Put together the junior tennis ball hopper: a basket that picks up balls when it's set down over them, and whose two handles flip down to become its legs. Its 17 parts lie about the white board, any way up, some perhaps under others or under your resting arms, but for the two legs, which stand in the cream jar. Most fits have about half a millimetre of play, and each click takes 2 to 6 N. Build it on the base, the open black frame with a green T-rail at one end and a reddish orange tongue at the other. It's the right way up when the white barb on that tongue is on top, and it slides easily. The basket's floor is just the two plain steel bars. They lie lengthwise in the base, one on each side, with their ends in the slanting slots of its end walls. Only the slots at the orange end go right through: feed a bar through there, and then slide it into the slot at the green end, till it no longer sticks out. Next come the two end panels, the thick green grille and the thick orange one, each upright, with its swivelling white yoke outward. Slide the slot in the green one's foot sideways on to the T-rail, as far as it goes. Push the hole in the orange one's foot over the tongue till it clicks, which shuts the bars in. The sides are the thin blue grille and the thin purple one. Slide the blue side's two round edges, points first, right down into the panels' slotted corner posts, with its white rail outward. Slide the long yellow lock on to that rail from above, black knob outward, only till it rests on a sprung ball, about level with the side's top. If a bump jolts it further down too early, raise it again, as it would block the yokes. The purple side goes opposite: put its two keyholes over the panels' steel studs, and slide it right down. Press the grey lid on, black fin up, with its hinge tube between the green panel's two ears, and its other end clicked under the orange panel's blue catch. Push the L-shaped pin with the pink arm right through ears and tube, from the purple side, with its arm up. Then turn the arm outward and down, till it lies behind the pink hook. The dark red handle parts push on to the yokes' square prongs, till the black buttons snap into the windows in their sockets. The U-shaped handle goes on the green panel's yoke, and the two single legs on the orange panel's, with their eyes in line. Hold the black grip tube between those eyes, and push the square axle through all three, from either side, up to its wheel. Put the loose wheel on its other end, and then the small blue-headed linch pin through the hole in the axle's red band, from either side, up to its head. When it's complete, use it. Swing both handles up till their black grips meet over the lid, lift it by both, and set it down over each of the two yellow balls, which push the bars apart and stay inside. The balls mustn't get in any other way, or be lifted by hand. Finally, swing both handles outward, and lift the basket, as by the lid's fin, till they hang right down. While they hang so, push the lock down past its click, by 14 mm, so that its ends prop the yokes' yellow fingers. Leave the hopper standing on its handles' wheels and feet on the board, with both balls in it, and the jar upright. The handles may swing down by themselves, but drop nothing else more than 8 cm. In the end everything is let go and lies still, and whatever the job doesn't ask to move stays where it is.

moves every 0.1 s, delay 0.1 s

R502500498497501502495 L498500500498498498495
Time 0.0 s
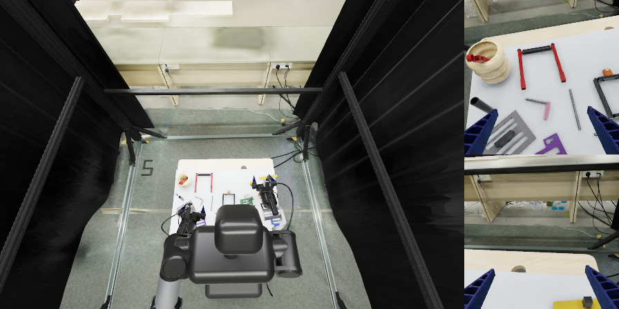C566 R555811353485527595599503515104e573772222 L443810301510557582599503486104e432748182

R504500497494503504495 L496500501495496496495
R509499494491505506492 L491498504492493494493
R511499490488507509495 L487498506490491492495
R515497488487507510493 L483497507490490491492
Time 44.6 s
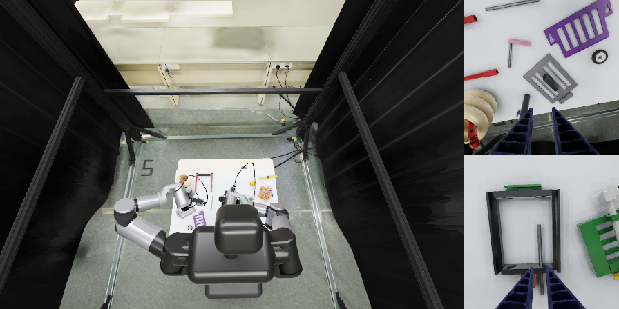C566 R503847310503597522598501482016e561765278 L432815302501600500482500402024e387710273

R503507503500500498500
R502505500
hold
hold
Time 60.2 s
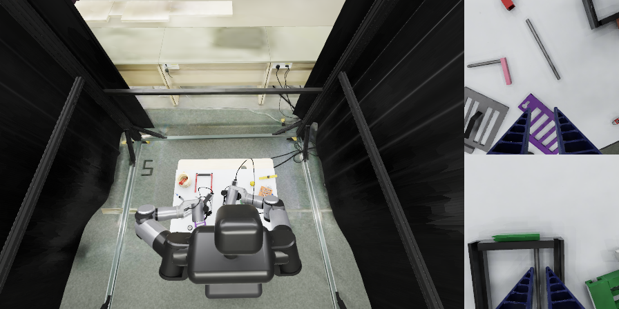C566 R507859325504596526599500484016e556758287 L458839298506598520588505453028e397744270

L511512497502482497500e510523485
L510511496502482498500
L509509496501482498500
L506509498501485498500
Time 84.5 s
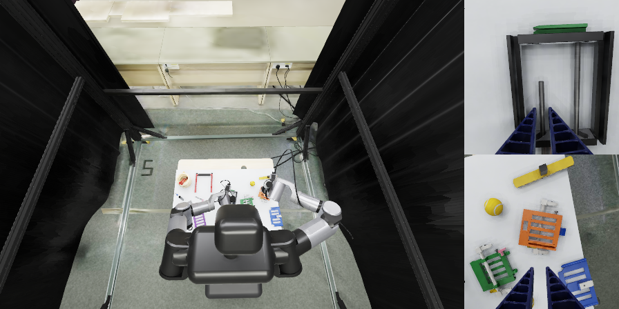C566 R567815324504597526599500483016e614724274 L494860316505597523599499483016e438763278

hold
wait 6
L500499500
hold
L500499503
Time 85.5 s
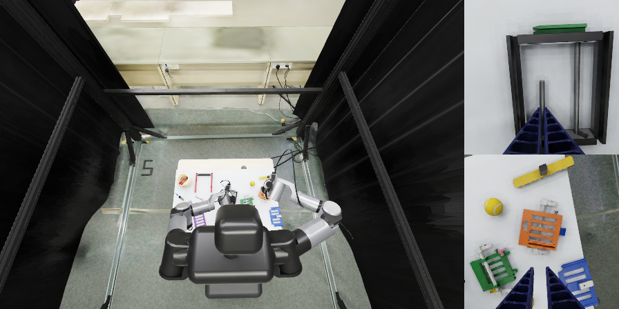C566 R567815324504597526599500483016e614724274 L494859316505597523599499483006e438763278

L500498507
L501498511501500500496
L503499512502500500496
L503500508
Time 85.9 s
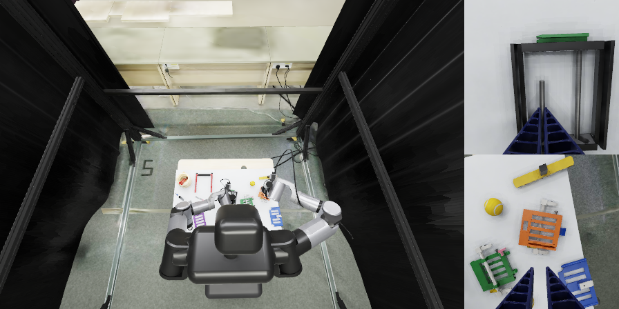C566 R567815324504597526599500483016e614724274 L494859319505597524599499483006e438763279

L502499508
L502499508
L502499508501499500496
L502499506
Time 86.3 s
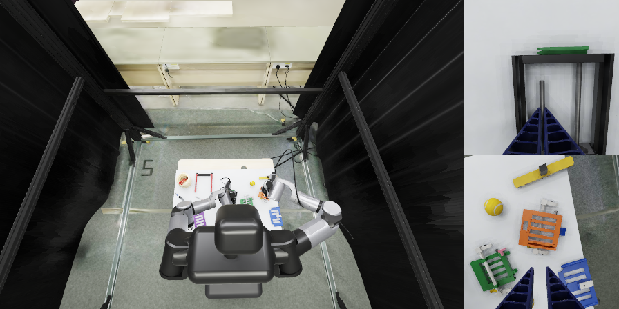C566 R567815324504597526599500483016e614724274 L494859322504597525599500483006e440762279

L502499506
L502499507501500500496
L502499507
L502499504e501495506
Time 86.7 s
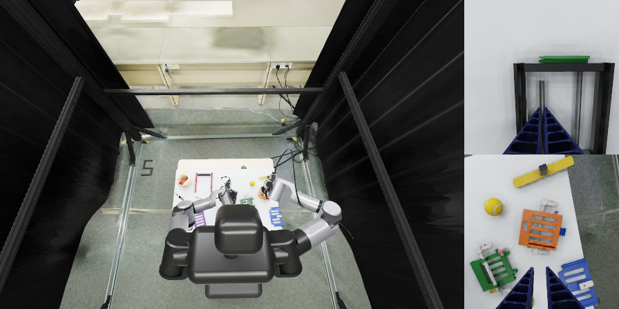C566 R567815324504597526599500483016e614724274 L495859324504597525599500484006e441762280

L502499502e500496505
L500499502
hold
hold
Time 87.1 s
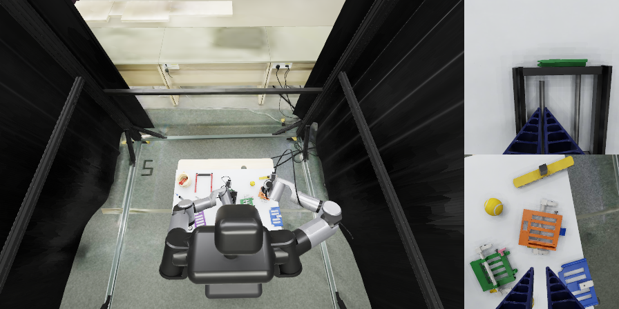C566 R567815324504597526599500483016e614724274 L495859324504597525599500484006e441761281

hold
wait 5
L500500501501501500496
L500500502
hold
